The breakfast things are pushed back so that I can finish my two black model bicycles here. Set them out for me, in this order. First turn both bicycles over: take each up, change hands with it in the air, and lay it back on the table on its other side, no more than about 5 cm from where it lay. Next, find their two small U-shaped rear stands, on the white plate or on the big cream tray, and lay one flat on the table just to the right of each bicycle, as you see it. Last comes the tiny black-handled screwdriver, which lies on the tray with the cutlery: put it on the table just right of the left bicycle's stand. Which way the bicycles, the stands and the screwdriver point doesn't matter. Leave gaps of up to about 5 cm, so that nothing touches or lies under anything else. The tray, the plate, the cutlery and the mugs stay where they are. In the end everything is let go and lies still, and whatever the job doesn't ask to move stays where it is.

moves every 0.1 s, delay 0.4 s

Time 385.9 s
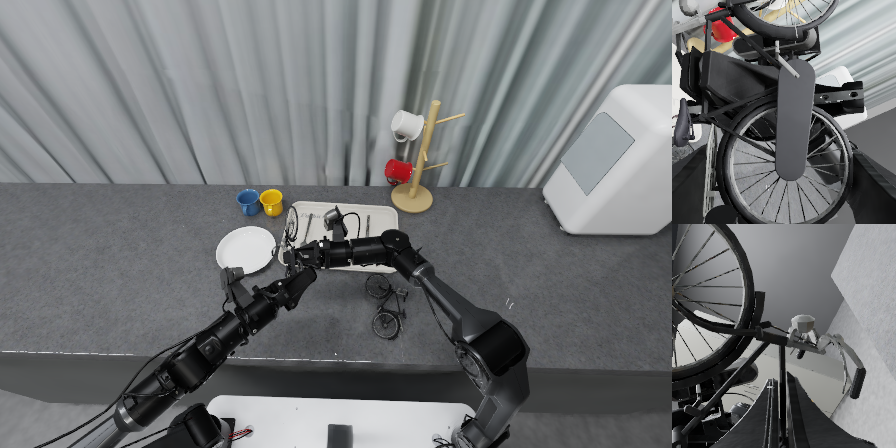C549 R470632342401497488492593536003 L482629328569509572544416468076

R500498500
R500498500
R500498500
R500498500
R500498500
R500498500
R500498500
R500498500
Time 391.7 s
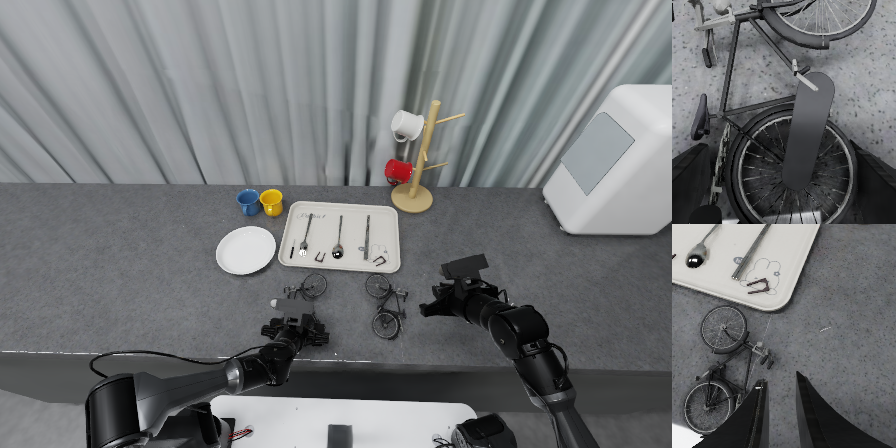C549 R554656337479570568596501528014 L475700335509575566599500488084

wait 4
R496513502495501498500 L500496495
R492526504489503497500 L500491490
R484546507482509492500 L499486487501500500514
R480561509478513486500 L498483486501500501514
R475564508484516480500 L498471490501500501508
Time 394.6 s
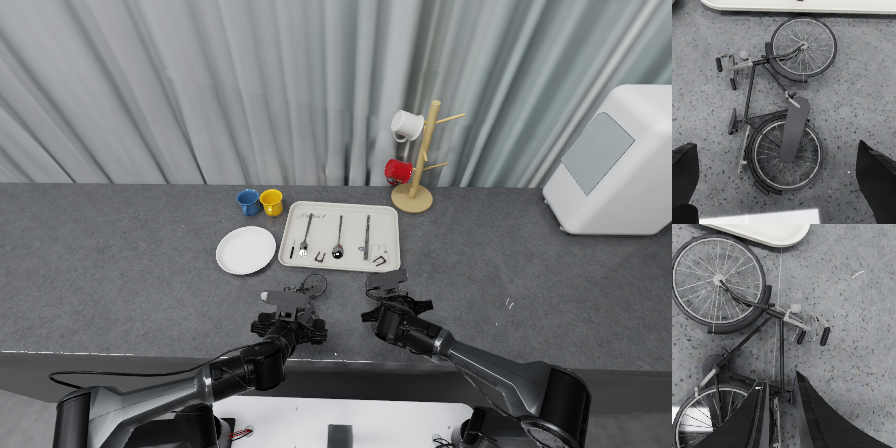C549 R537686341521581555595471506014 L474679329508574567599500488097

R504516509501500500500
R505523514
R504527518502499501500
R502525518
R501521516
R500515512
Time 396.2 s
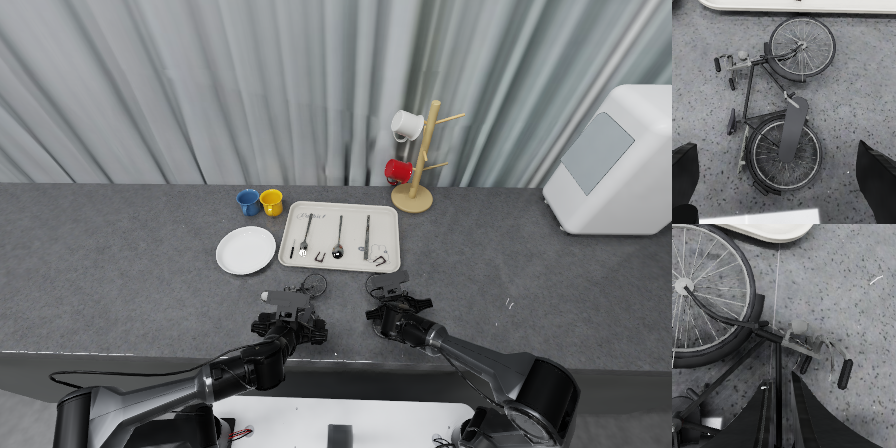C549 R540697348521580557595470507009 L475679329508574567599500488097

hold
hold
hold
hold
hold
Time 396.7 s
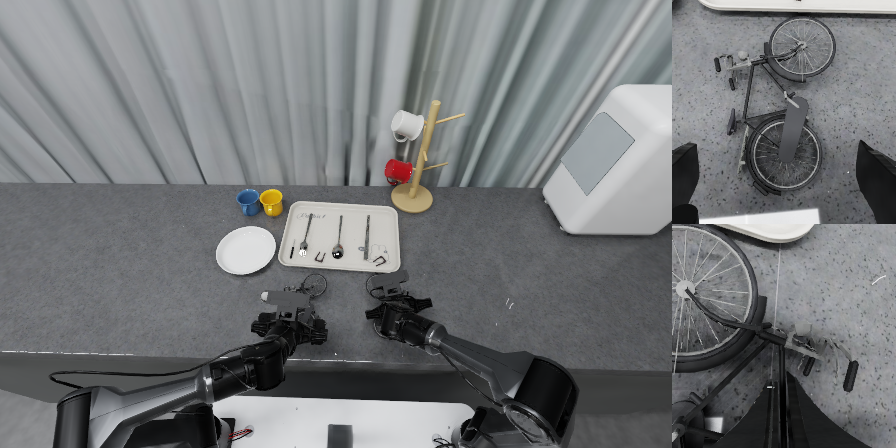C549 R540697349521580557595471507003 L475679329508574567599500488097

hold
R499491500 L507495493497501492500
R499482501 L514490487494501484500
R493468498501500505497 L523480478491503473500
R489457496503500510497 L529469472489503465500
R478456491505500521497 L531459469489504461500
R470460487506500529497 L532452467489505459500
R464464484505499534497 L531443466489506458500
R460464483506499538497 L530436466490506457500
R460463481505499539497 L525428465491507456500
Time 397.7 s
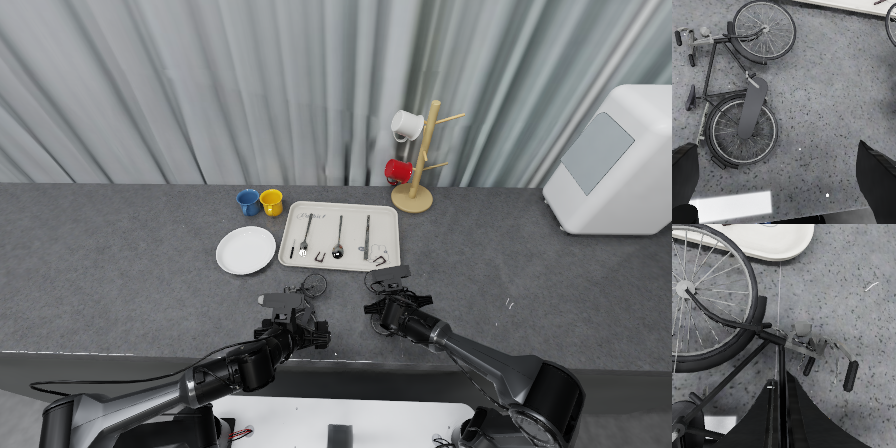C549 R538690348516581556597478504003 L481674323528576559596475487097

R460462480504499540497 L522422464491507455500
R462458479503499541497 L515416463492508453500
R463454477502498542497 L510410463492508452500
R465449476501497542497 L506409466493508453500
R467445475501496543497 L503408469493508454500
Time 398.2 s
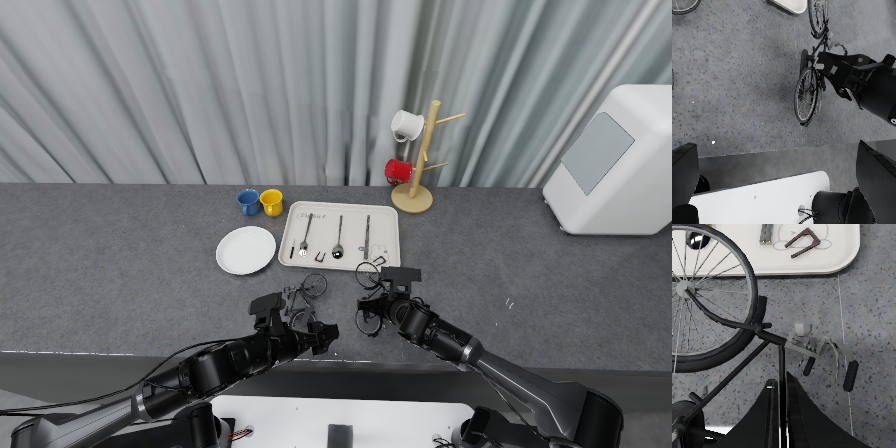C549 R526678342484577562598520500003 L488655311564561546572432490097

R470442473500495543497 L515430482495506464500
R473439472499495544497 L527450494497504474500
R477436471498494544497 L523465499497502481500
R481433470498494545497 L516474499498502486500
R486433471498494543497 L509477497498502488500
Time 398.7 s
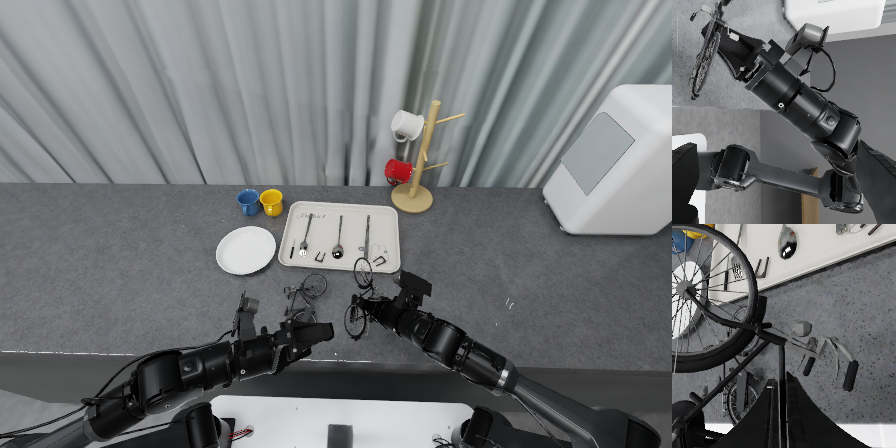C549 R516665333452561564577564496003 L490630299589528535532405495097

R490433472498493541497 L507477496498502488500
R493440476499493536497 L507477496498503489500
R495446479500493531497 L506477496498503489500
R495458486502495523497 L505480496499502490500
R494466491504496516497 L503485498500501492500
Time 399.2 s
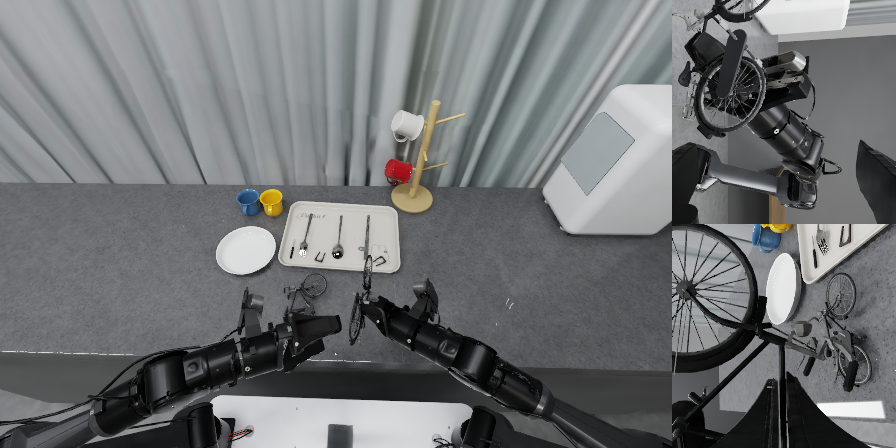C549 R511648323428535561537592491003 L494624299592520534522403496097

R494471495505497512497 L501490500500500495500
R494473496506497511497 L501495500
R494474496506497510497
R494474496506497510497
R494476496506497509497
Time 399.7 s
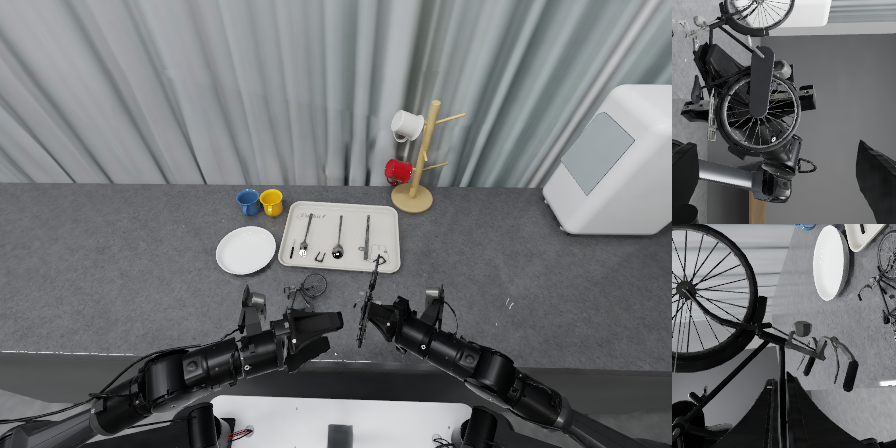C549 R511640318421520558515598487003 L496619298594512532514401497097

R495479497505498507497
R497484498504498506497
R498489499502499504497
R499494500
R499498500
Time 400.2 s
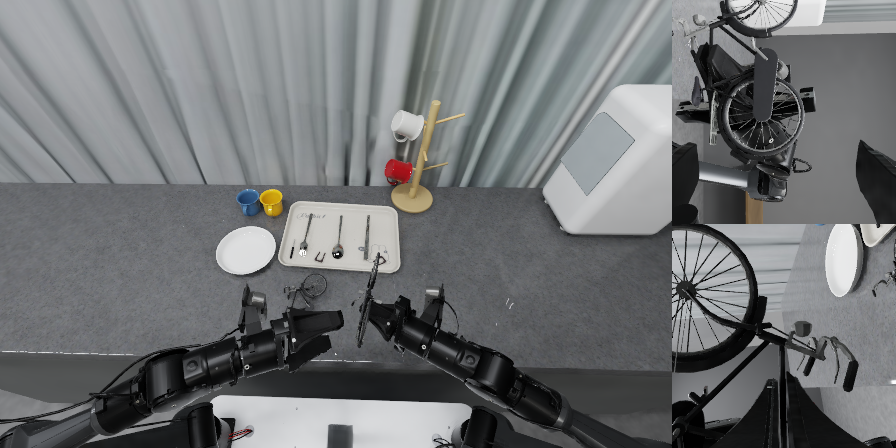C549 R510636318419515557511599490003 L496619298594511532513401497097

hold
hold
hold
L508502502499500501500
L516504504499500502500
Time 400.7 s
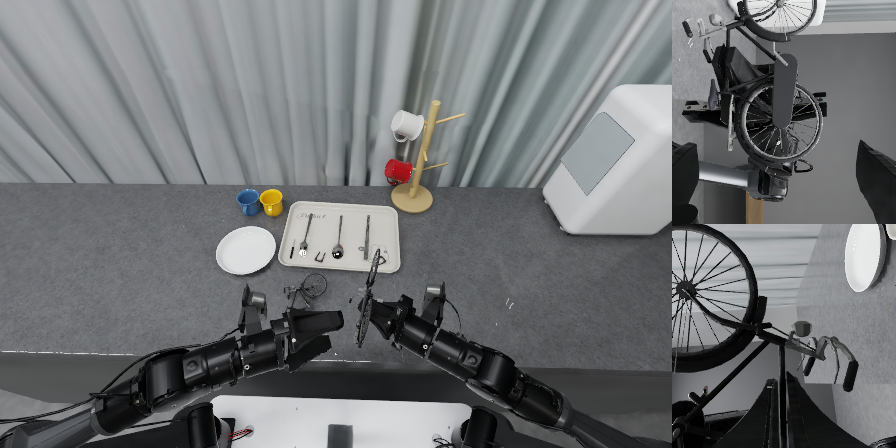C549 R509633317418510556507600493003 L496619298594511532513401497097

L524506506499500503500
L528506508
L526504508
L522502507
L511499504
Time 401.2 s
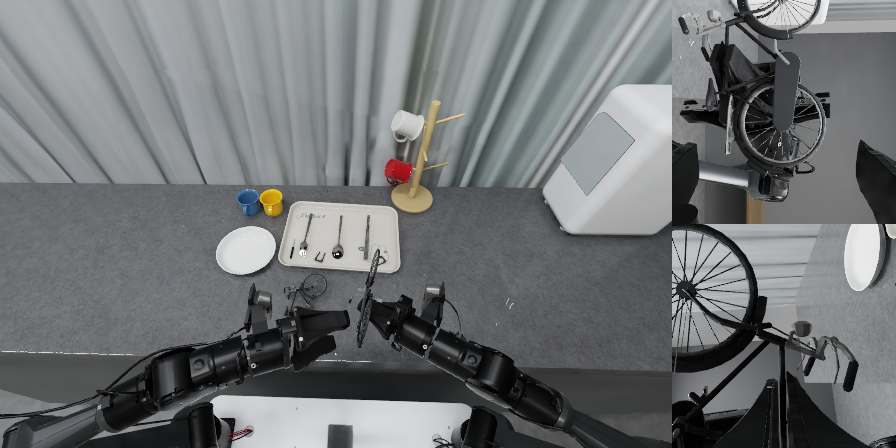C549 R509633317418510556507599493003 L499619299594513532514401498097

L503496501
L498496500
L497495499
L497496499
L497496499
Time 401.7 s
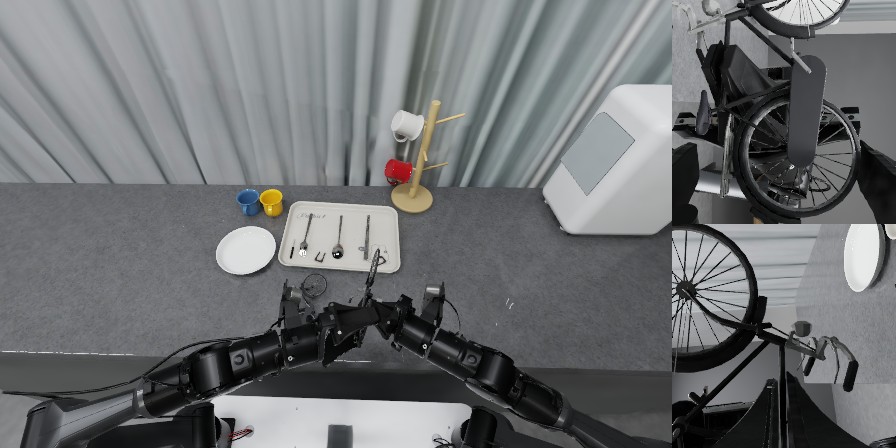C549 R509633317418510556507599493003 L510623302593517532518402499097

L497497499
L497497499
L497497499
L498498499
L498498499
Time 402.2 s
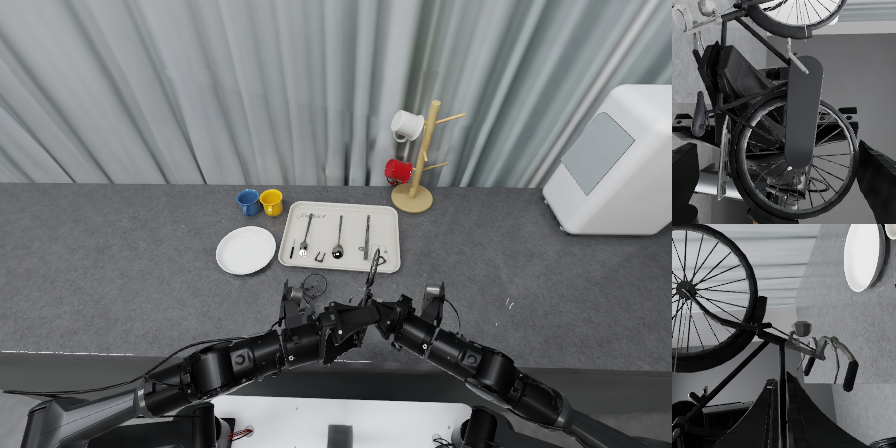C549 R509633317418510556507599493003 L510623302593516532517402499097

L498498499
hold
hold
hold
hold
hold
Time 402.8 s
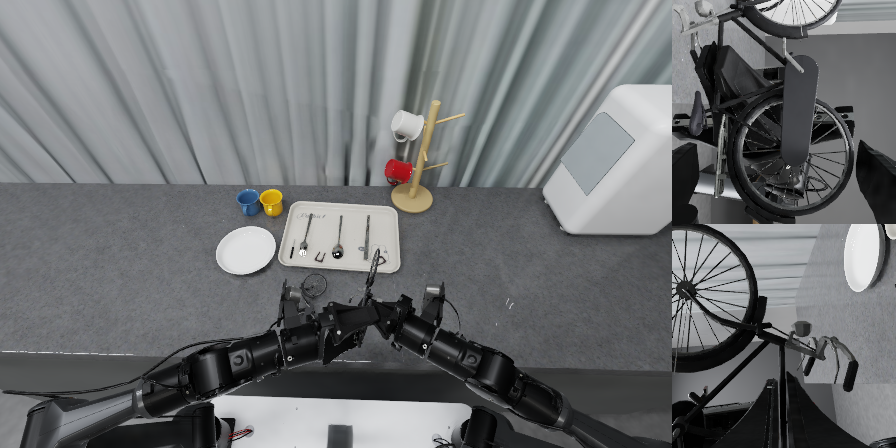C549 R509633317418510556507599493003 L509622302593515532517401498097

L504500503500500500489
L508499506500500500489
L508499506500500500489
L507501505500500500495
L505503504
L504503503
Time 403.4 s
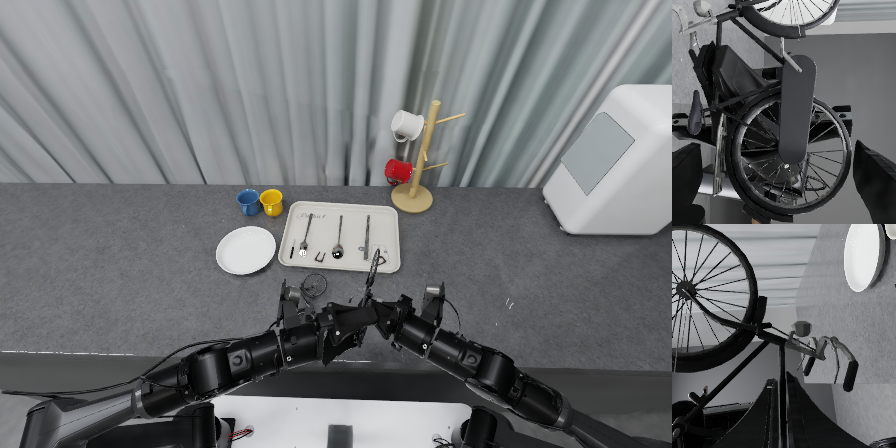C549 R509633317418510556507599493003 L509622302594515532516401498090

L504504503
L504504504
L503503503499500501460
L502503502499500501460
L501501500500500501460
L501501500500500500460
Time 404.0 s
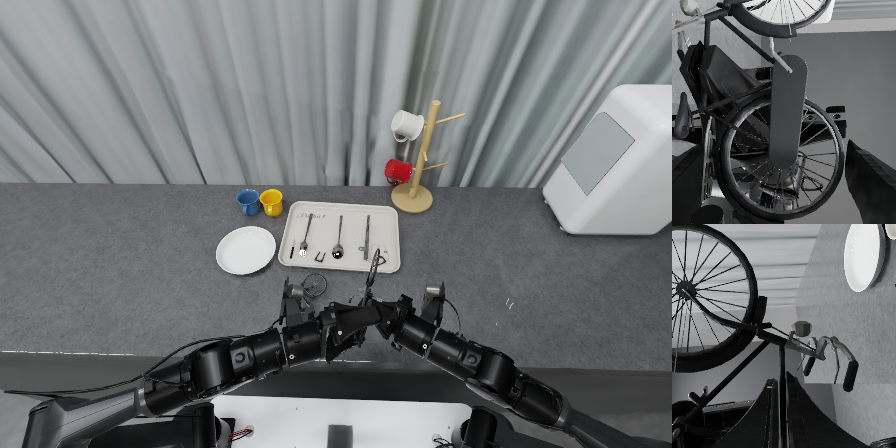C549 R509633317418510556507599493003 L511621302594514532516401497083

L501501500500500500460
hold
hold
hold
hold
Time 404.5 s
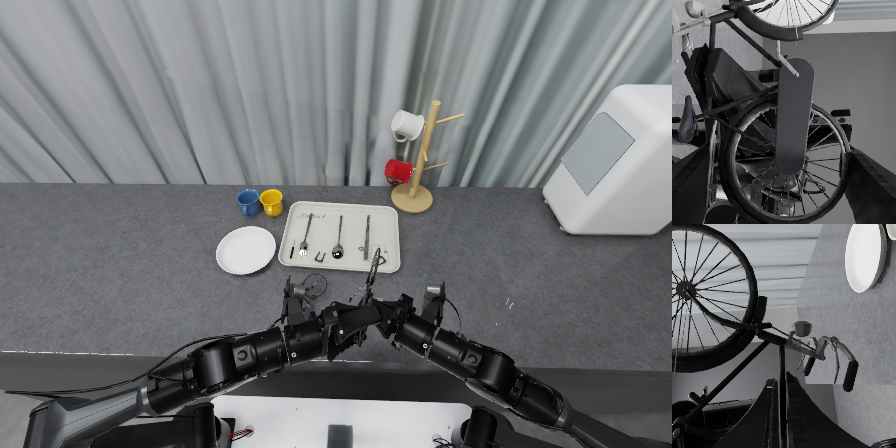C549 R509633317418510556506600493003 L511621303594515532516401498076

R500501500500500499514
R500501500500500499511
R500501500500500500508
L498498499
L498498499
L499498499
R509500493 L499498500
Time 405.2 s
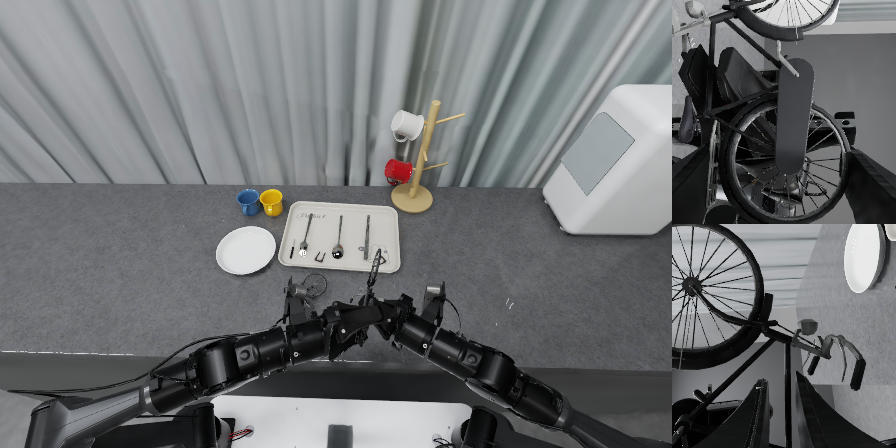C549 R509633317418510556507599493014 L512622303593515532517401499076

R518499485500499499500 L499498500
R532503494504505493500
R542510508507512487500
R545517526510518479500
R544522538511522473500
R544524542511522469500
R545522541510521467500
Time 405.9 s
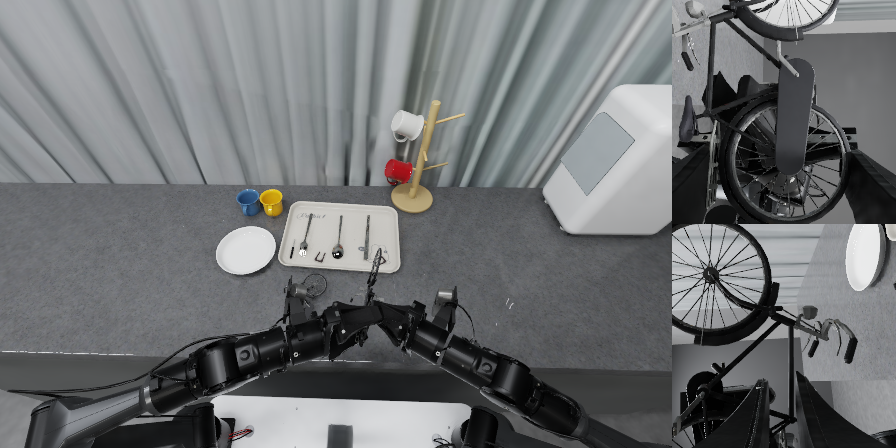C549 R515631314419509557509600496014 L512622303594515532516401498076

R548521537508519466500 L508512505501499507490
R549524534504518465500 L517524510502499514490
R552526529500516464500 L528543518505497525490
R554527525497515463500 L533557524508497532490
R557527519494513463500 L532565528510496536490
